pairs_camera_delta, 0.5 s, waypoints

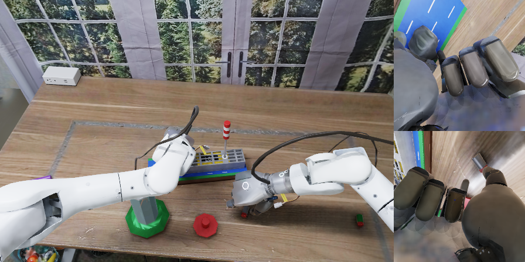R 141 222 897, 11 44 89, 91 32 -27, 31, tips -58 -142 232, -57 -184 232, -27 -144 133, -6 -146 124, 10 -148 125. L -65 106 985, -36 66 66, -12 -73 67, 56, tips -70 131 225, -69 200 225, -29 150 123, -9 152 120, 9 156 115. Camera 878, 0 -65 -76

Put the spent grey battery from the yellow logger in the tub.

R: position x=+5 y=+21 z=+34 rotation rx=+0.4 ry=-1.0 rz=-0.7 grip=-6 thumb thumb_x=+1 thumb_y=-1 thumb_z=+0 index index_x=+1 index_y=+2 index_z=+0 ring ring_x=+0 ring_y=+0 ring_z=+0 | L: position x=-40 y=-37 z=-43 rotation rx=+0.3 ry=-1.7 rz=-0.2 grip=+1 thumb thumb_x=+0 thumb_y=+0 thumb_z=+0 index index_x=+0 index_y=+0 index_z=+0
